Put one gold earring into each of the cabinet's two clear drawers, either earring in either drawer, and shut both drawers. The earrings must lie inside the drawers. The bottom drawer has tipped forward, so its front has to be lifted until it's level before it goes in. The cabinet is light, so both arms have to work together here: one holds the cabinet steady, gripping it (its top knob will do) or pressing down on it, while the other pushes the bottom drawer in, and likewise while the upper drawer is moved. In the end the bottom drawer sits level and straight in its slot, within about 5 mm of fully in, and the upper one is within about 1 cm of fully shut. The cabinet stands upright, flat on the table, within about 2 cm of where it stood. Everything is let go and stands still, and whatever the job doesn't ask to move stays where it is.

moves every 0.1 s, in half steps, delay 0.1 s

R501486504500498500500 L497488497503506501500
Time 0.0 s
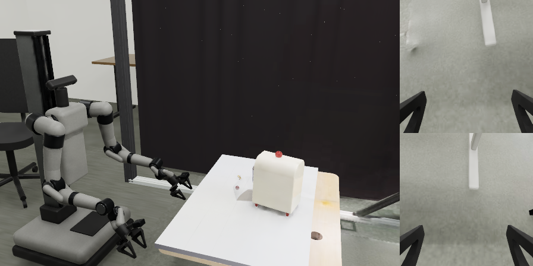C520 R437752562565567464467482407089e331699612 L485756693571569488462523410089e374698725

R505466507501494497500 L492474490507514502500
R505440513503490497500 L488452485512524504500
R506426521506484498500 L480446482516532507500
R506416526506482498500 L480436482517536506500
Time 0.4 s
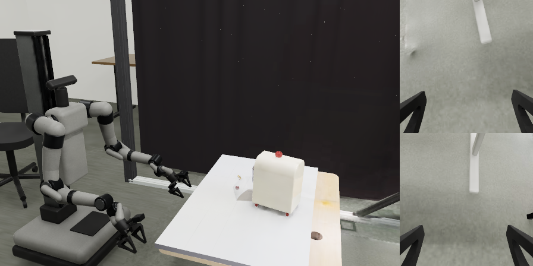C520 R438742564568566468472483405089e329698610 L481750691566573483449527418089e375696731

R506414526504482499500 L485432484519536503500
R508410525504482499500 L485428484519536503500
R511406523506482498500 L483432483519536505500
R512402521505482496500 L483432485521536505500
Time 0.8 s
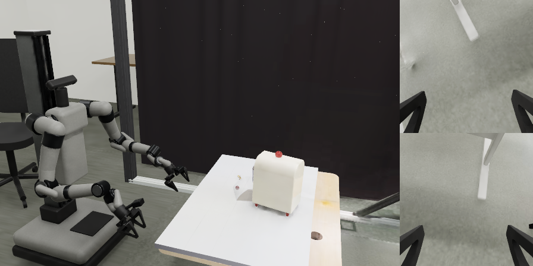C520 R439726569571567479484487402089e327695604 L477738687557579477430533437089e381687742

R509402518503484497500 L483430485519534505500
R508402516503484497500 L483428485519534505500
R510400520505482496500 L483428485519536505500
R509398518502484495500 L483430485520536503500
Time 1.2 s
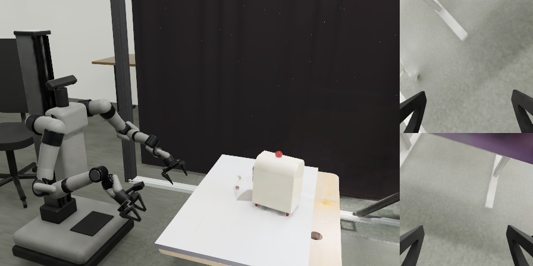C520 R441706574574567490496490401089e329689597 L472724682545585474414535464089e390671751

R509400518502484495500 L487428490520534503500
R509402522503482497500 L484428487519534503500
R508400520503482497500 L486424486519536503500
R508396520503482497500 L485426484519536503500
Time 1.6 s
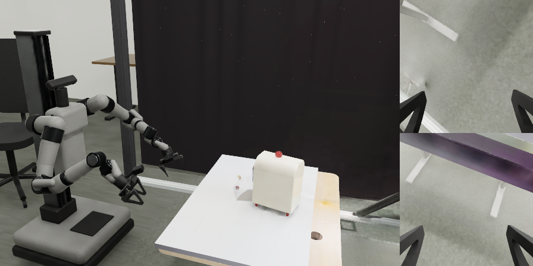C520 R442690577576566499506492400089e332683591 L468714680536590475407534487089e395657754

R509398522503482497500 L485426484519536503500
R509398522503482497500 L485424482519536503500
R507396523503484497500 L483426483519536503500
R506396521503484497500e519428460 L483428483519534503500
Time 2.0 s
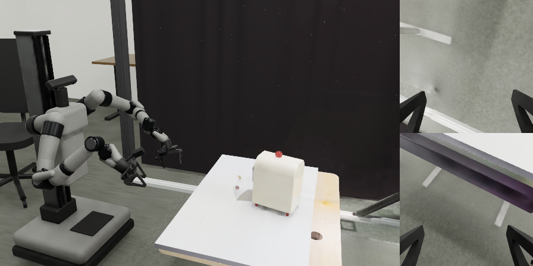C520 R444669583576564512519495402089e337671583 L463699676525595480406529518089e399640754

R506398521504482494500e515424462 L483430485519534503500
R507400512500484496500 L481430484519536505500
R508400516502484495500 L482432488519534505500
R508396525503482497500 L482434488519534505500
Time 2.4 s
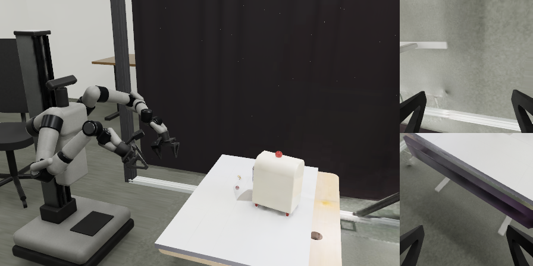C520 R446650586576562521530496405089e341657578 L458686673516598487413520544089e400630752

R506400526503482497500 L482436486517534506500
R504402526504482499500 L481436484517534506500
R504402526504482499500e502404484 L481436484519534505500
R504404526503482497500e497402488 L480434482519534505500e501446476
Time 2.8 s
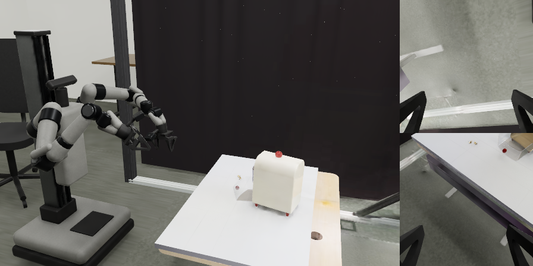C520 R447635591572561532540500408089e343644576 L454676671510599496423510563089e401623749

R505402519500484494500 L480436482517534506500e500442472
R504422516500488496500 L483444485512528504500
R503442518501490497500 L489458487510520503500
R502470510502494499500 L491480493505510502500
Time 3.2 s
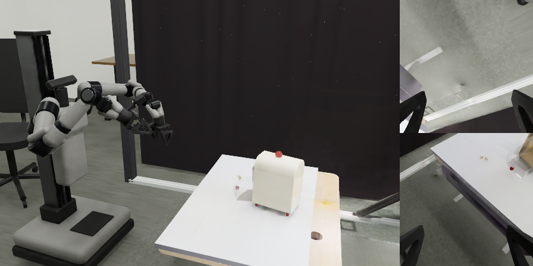C520 R447620594571559537547500412089e343631575 L452665668508600505437502577089e401615746

R500488506e493484498 L495494498e495482493
R500496504 Le495482498
R499496503
R499494503
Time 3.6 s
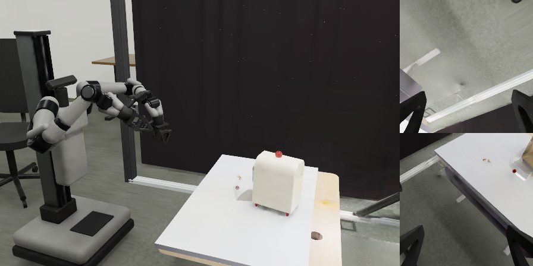C520 R448620594570560538548500412089e343628575 L451665668507600506437499578089e401613745

R499496503
R499496503
hold
hold
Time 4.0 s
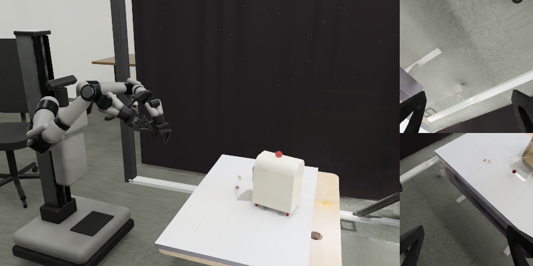C520 R448619594570559539548500412089e343628575 L451665668507600505438500578089e401613745

hold
B505502498
B510503496
B514505496
B517506495
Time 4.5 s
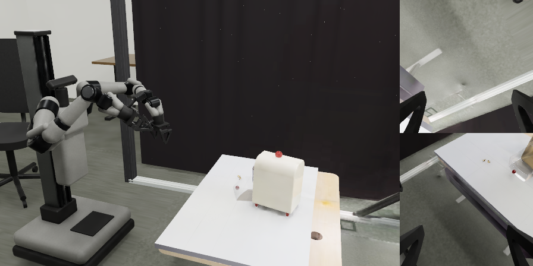C520 R449619593571559538547500412089e344628575 L452665667507600505438500579089e403613744

B518507495
B518507495
B519507495
B519506495
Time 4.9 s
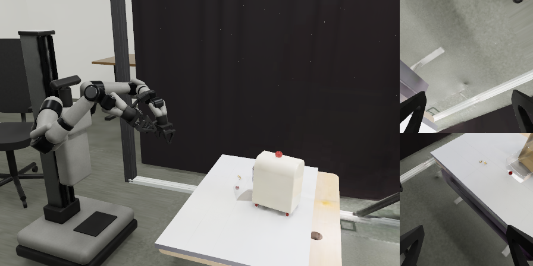C520 R453619592571559538546500411089e348628574 L457665665507600505439500579089e408613743

B519506495
B518506495
B518507495
B518507495
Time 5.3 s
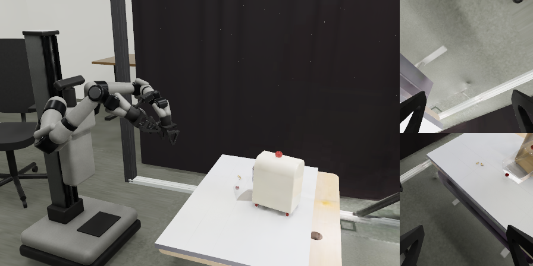C520 R457619590571559537546500411089e352628574 L462665664507600505440500580089e414613742

B518507495
B519507495
B519507495
B519507495
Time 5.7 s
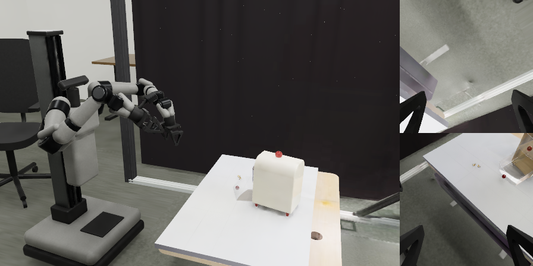C520 R461619588572559536545500410089e355628573 L467665662507600505441500581089e420613740

B518506495
B518506495
B518506495
B518507495
